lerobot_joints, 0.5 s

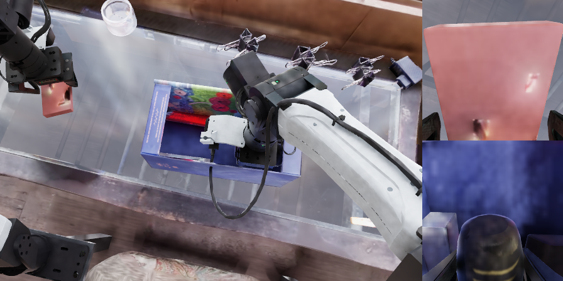R joints 40 118 89 -63 -2 -55, 287 -62 45, -5 0 -100, 99 9 -5, 47. L joints 14 113 76 -53 0 -11, 346 395 19, 0 0 -100, 42 -91 0, 82. Camera 124 4 625, 28 3 -96, 21 -98 3
{"right_j1.pos": 40.1, "right_j2.pos": 118.0, "right_j3.pos": 89.2, "right_j4.pos": -63.2, "right_j5.pos": -1.7, "right_j6.pos": -55.1, "right_grip.pos": 48, "left_j1.pos": 13.7, "left_j2.pos": 113.3, "left_j3.pos": 76.4, "left_j4.pos": -53.2, "left_j5.pos": -0.1, "left_j6.pos": -10.9, "left_grip.pos": 83}

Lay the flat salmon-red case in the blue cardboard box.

{"right_j1.pos": 39.7, "right_j2.pos": 117.7, "right_j3.pos": 87.6, "right_j4.pos": -62.3, "right_j5.pos": -1.6, "right_j6.pos": -55.4, "right_grip.pos": 43, "left_j1.pos": 13.7, "left_j2.pos": 113.3, "left_j3.pos": 76.3, "left_j4.pos": -53.1, "left_j5.pos": -0.1, "left_j6.pos": -10.4, "left_grip.pos": 57}
